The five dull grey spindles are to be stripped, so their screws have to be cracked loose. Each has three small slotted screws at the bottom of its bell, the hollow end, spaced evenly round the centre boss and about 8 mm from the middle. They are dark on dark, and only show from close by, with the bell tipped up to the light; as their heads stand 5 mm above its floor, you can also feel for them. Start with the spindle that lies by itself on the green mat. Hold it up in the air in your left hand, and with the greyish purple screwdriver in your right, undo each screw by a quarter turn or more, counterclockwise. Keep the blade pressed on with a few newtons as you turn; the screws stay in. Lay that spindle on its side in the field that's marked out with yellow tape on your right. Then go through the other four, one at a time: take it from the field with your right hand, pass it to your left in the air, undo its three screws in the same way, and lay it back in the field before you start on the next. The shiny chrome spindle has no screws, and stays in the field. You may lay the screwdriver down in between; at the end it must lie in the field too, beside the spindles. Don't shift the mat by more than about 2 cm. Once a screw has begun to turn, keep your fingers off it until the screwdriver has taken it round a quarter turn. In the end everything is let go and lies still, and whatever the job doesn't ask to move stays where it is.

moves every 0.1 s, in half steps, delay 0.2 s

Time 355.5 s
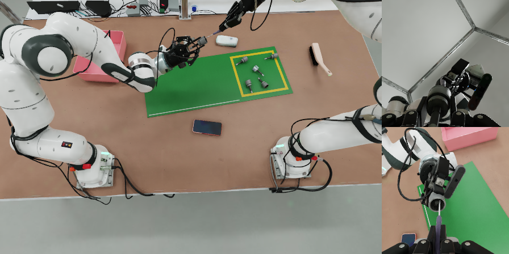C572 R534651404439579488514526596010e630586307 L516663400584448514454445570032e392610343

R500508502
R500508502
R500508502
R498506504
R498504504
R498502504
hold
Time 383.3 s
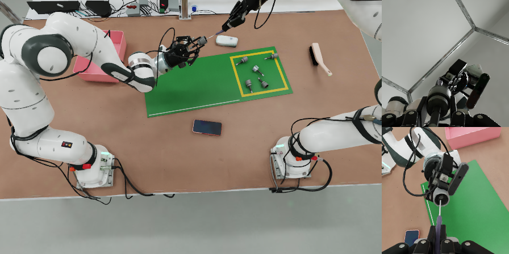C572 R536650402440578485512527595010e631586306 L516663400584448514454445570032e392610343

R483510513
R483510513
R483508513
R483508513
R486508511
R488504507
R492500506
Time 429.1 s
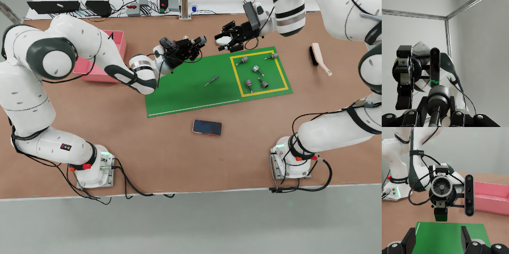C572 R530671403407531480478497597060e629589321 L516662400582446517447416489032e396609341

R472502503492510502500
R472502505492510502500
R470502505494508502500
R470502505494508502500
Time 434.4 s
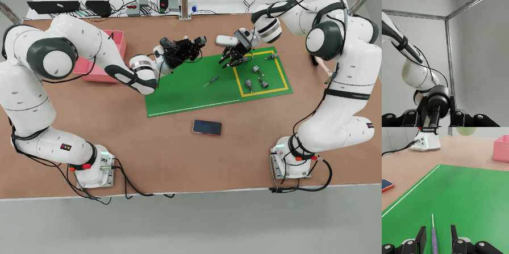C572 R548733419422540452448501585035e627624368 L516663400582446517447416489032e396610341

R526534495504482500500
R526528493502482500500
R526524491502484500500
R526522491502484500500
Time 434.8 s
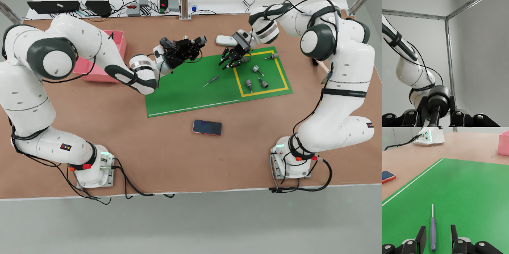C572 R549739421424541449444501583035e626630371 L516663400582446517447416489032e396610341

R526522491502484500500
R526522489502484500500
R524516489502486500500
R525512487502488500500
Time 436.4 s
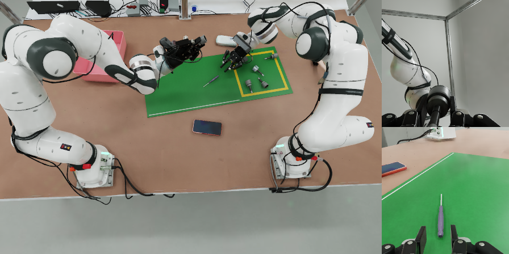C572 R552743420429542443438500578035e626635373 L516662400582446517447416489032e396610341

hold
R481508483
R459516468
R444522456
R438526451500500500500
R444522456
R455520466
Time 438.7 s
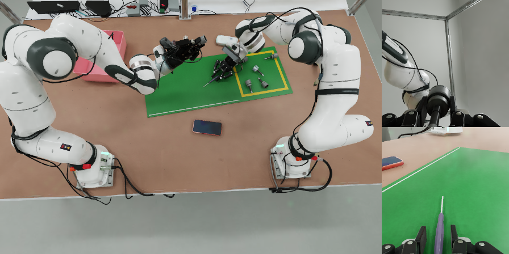C572 R540753410432542440434500575035e620638373 L516662400582446517447416489032e396610341

R496504500500506500500
R496504498
R496504498
R496504498
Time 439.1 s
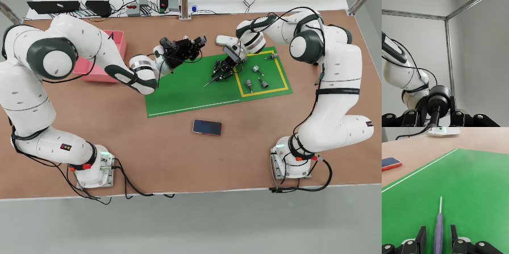C572 R540753410430541442436500577035e621638374 L516662400582446517447416489032e396610341

R496504498
R496504498500502498466
R496504498500502498466
R496504498500502498467
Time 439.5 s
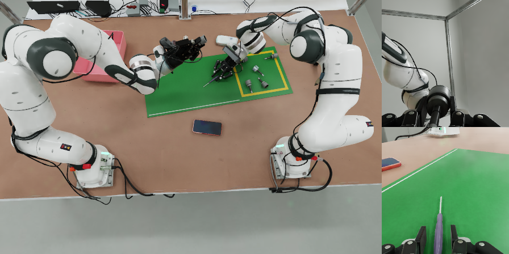C572 R540753410430541442436500577033e621638374 L516662400582446517447416489032e396610341

R498506500500502498484
R498506500500502498491
R498506500500502498491
R500506498502502498491
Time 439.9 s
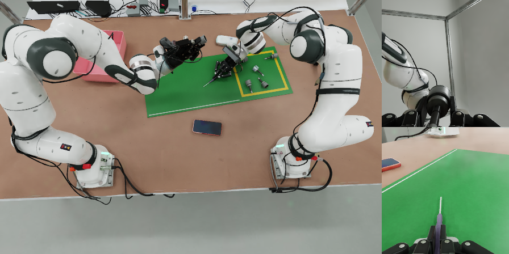C572 R540753410430541442436500577010e621638374 L516662400582446517447416489032e396610341

R500506498
R500506498
R500506498
R500506498
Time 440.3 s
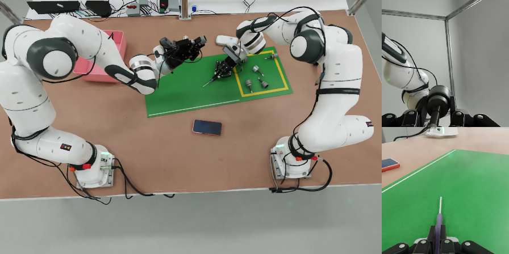C572 R539753410429541442437500578010e621638374 L516662400582446517447416489032e396610341

R500506498
R500506498
R500506498
R500506498
R500506498
R500506498
R500506498
R500506498
R504476500 L498500500486510497490
R508446504 L498500500474518495490
R512416506 L498500500462526492490
R512412502 L500500502466524493490
R514394499496502496491 L500500502464524493490
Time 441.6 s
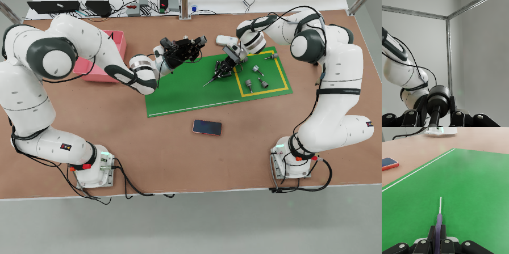C572 R539752411429542443437500578010e622637373 L516662400582446517445416497032e395610341

R518384493494504494491 L502502502460528492490
R520374489492508492491 L502500502454530492490
R521392487492506494491 L502502504464524494490
R521390483492510490491 L502502504462526494490
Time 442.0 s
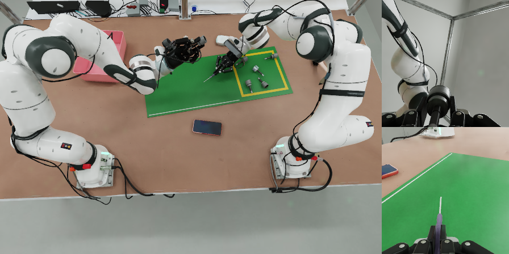C572 R540742413429545445439500579010e622629369 L515662399582445517443420519032e394610342

R523388481493514486491 L504504504460528494490
R523380481493518482491 L504504504454530494490
R521398483495516484491 L506504504464524496490
R519394483495518484491 L506506504462526496490
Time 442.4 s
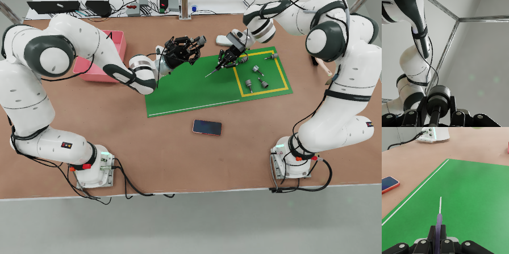C572 R542730413429548449444505582010e624619363 L515662399581444517443428540032e393611343

R519392481495518482491 L506506502460528496490
R519386483495520480491 L506506504454530496490
R515404483497516484491 L506506504464524496490
R515400481497516484491 L506506504476516499490
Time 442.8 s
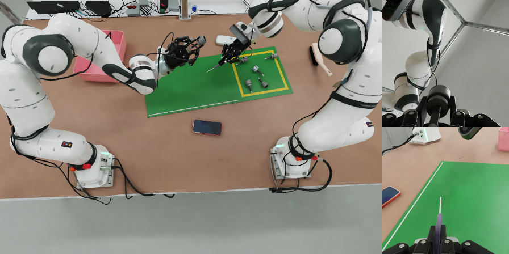C572 R544718412429554454452511587010e625608354 L515662399581444517446440559032e392611344

R515396481495518482491 L506508504486510501490
R517388481495520480491 L508508504492506504490
R515406483497516482491 L508508504494504504490
R519402479497514482491 L508506504494504504490
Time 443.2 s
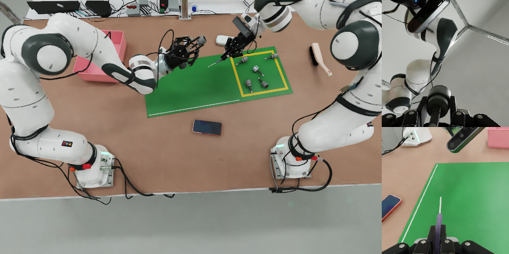C572 R545704412430560461463516592010e626599343 L515662399581444517450448569032e391611344

R521402477497516478491 L506504504496504502490
R525396477495516476491 L504500504
R523412479497512478491 L504498504
R523406479497512478491 L504498504
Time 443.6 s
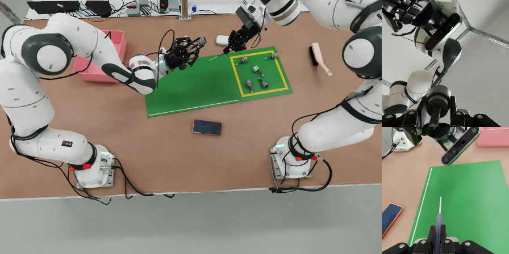C572 R546693411431564466472519594010e627594334 L515663399582445517451449571032e391611344

R523404477497514478491 L504498504
R525396477495516476491
R523412477497512480491
R525406475495512478491
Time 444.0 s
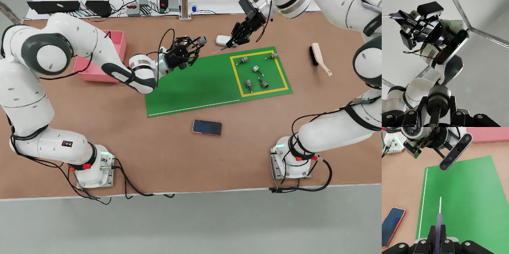C572 R548680411435571473484522596010e629590324 L515662400582446516452449571032e391611344

R525402473495514478491
R527394475493516476491
R523406479495512480491
R513400479495514478491
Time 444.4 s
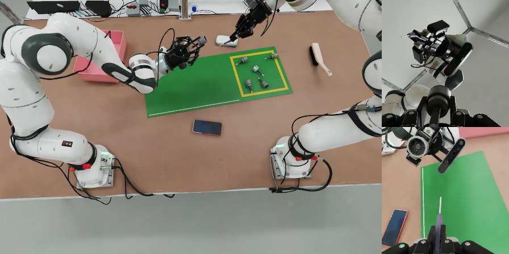C572 R550671410438576478494524597010e630588316 L515662400582446516452449571032e391611344

R507398478493516474491
R503404478493516474491
R487414477495510480491
R475430477495504486491
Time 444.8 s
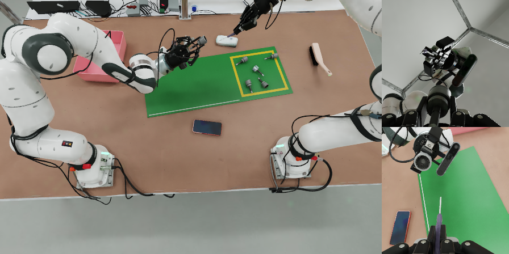C572 R551659409444581482506525597010e631587310 L515663400582445517452449571032e391612344

R469450479494500490491
R469464481494498492491
R473472485496498492491
R484478489496498492491
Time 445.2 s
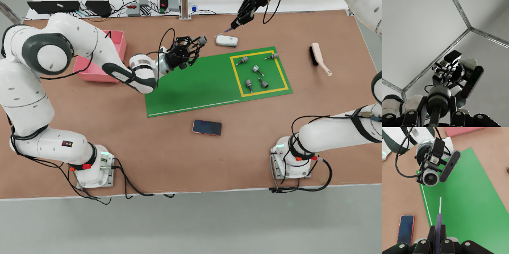C572 R545651406446583484510525596010e630586308 L515663400582445516452449571032e391612344

R486480495496498492491
R488480499496498494491
R486480501498498494491
R484480501498498494491
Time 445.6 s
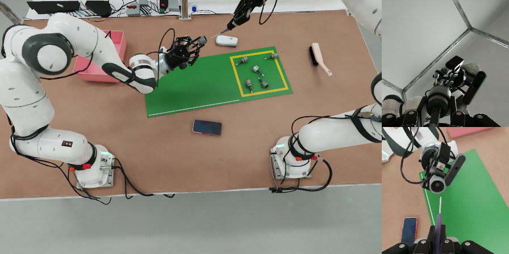C572 R542650404446583483510526596010e630586308 L516663400582445516452449571032e391612344

R482480499498498494491
R482480499498500492491
R488480501498500492491
R494482504498500492491
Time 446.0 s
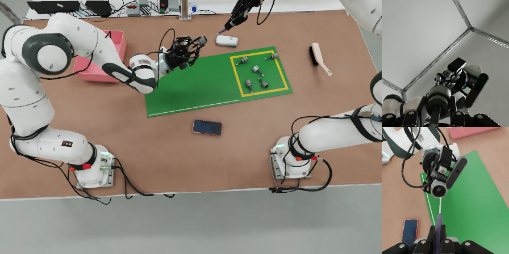C572 R539649404446583483510526596010e629586308 L516663400582445516452449571032e391612344

R500482504498498494491
R504482506498498494491
R504482506498498494491
R504482504498498494491
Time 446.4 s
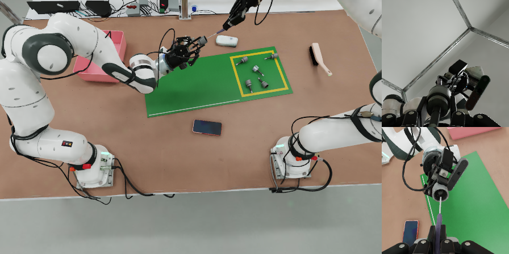C572 R537649403447583483510526596010e629587309 L516663400582445516452449571032e391612344

R504484502496498494491
R502488498
R502494498
hold
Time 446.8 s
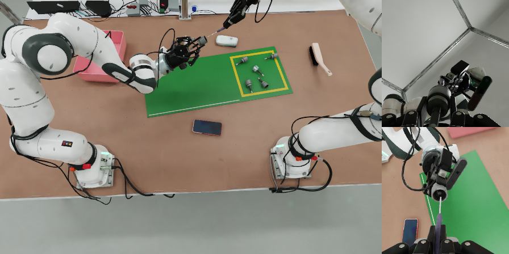C572 R538647404448584483510526596010e629587310 L516663400582445516452449571032e391612344

hold
hold
hold
hold
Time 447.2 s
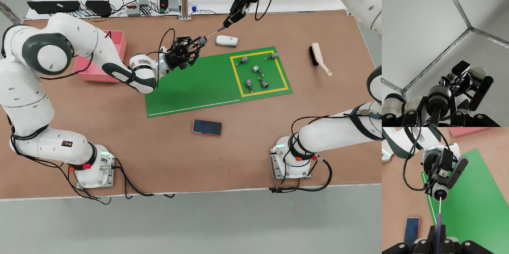C572 R538647404449584481510527596010e628587311 L516663400582445516452449571032e391612344

hold
R498504498
R496508498
R492510498
R490512498
R490512498
R490514500
R490512502
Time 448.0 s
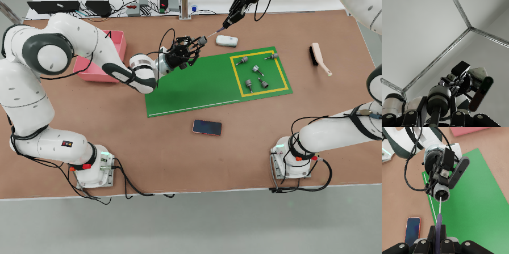C572 R537647403449584481509527596010e628587311 L516663400582445516452449571032e392612344

R490512502
R492510504
R492510504
R494510504
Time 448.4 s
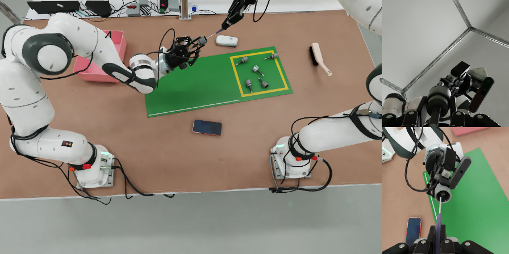C572 R536648403450584480509528596010e628587312 L516663400582445516452449571032e392612344

R494508504
R494508504
R496508504
R496508502
R498508500
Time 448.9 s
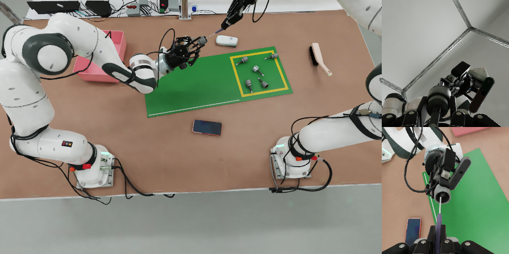C572 R535648403449584481509527596010e628587312 L516663400582445516452449571032e392612344

R502504500
hold
hold
R504498500
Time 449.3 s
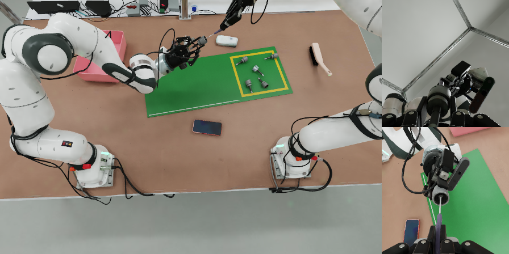C572 R535650403449584481510527596010e628587312 L516663400582445516452449571032e392612344

R504498500
R504498500
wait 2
R500498496
R500498496
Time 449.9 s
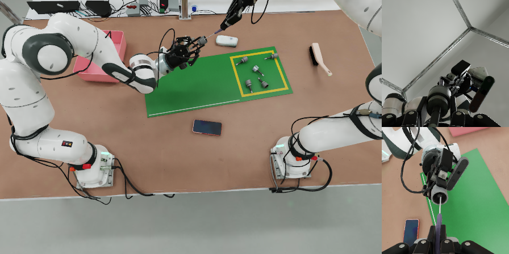C572 R535650404449584482510527596010e628587312 L516663400582445516452449571032e392612344

R500498496
R500498496
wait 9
R498500500
R496502500
R496502500
R494504500
R494504500
R494504500
R494504502
R494506502
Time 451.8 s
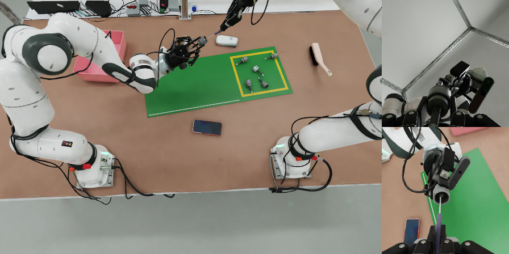C572 R535650403450584481510527596010e628587311 L516663400582445516452449571032e392612344

R494506502
R492504504
R492504504
R492502504
R492502504
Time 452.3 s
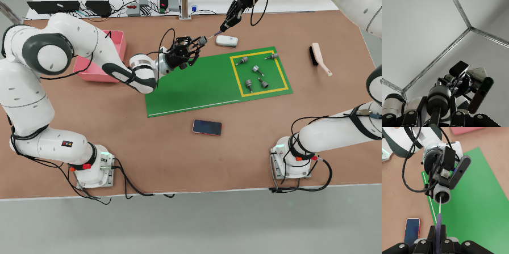C572 R535651402450584481510527596010e628587311 L516663400582445516452449571032e392612344

R492502504
R494502504
R494500502
R496500502
R496500502
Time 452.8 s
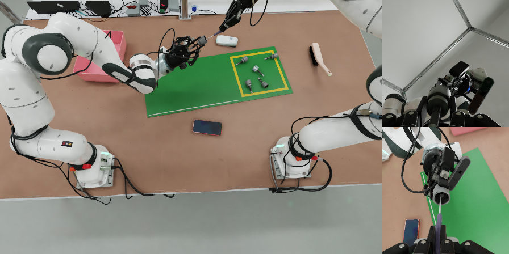C572 R534651403450584482510527596010e628587311 L516663400582445516452449571032e392612344

R496500502
R496500500
R496500500
R496500500
R496500500
R496500500
R496500500
R496500500
R496500500
R496500500
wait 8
R506494502
R514488503
R522484505
R528478505
R530478505
R532480505
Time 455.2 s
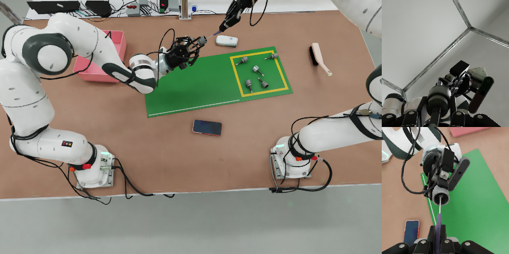C572 R534650403449584482510527596010e628587311 L515663400582445516452449571032e392612344

R528486503
R526488501 L498500504
R522492499502500498491 L498500504
R520494497
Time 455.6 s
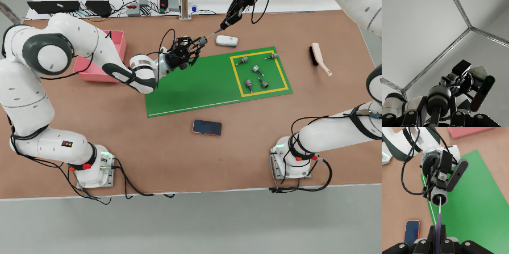C572 R535649404448584482511527596010e628587312 L516663400582445516452449571032e392612344

R512494497
R508492494500502498491
R506496496
R506498500
R510500506
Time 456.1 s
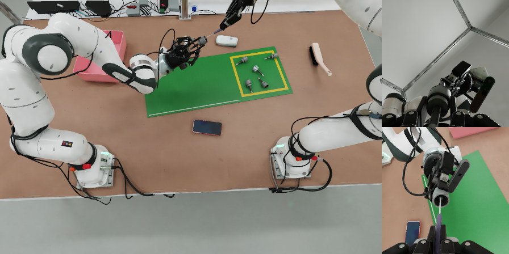C572 R534649403448583481510528596010e628587312 L516662400582445516452449571032e392611344

R509502512
R509504516
R509504518
R509504516
